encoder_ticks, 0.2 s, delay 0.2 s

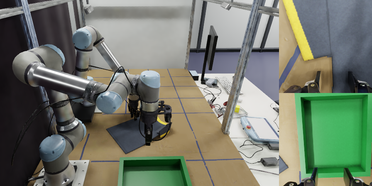R joints 70 -99 106 -98 -90 -17, 448 -391 290, 0 0 -100, -3 -100 0, 46. L joints -101 -103 -133 -34 90 -42, 380 164 14, 0 0 -100, 52 -85 0, 46. Camera 393 -1074 903, 2 88 -48, 100 -2 0
2849,926,3255,933,1021,1853,46,901,877,533,1660,3068,1573,46

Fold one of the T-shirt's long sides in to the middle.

2849,926,3255,933,1021,1853,46,901,884,533,1654,3069,1572,6
